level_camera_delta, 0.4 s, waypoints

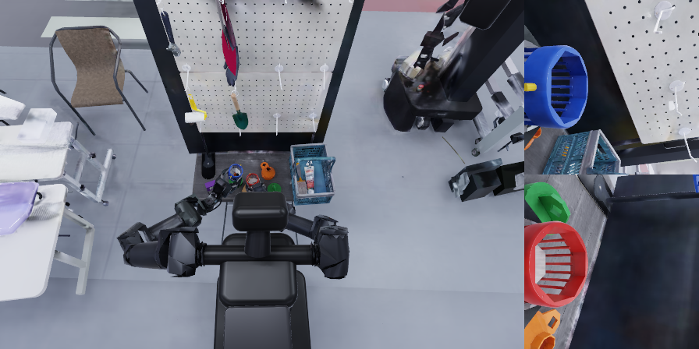R -53 1392 672, -33 34 88, 92 -10 38, 62. L -140 1233 641, 52 18 84, 79 26 -55, 62. Camera 1480, 0 89 46, 100 0 0

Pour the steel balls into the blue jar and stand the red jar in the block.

R507507501495500510459 L500500500500500500460
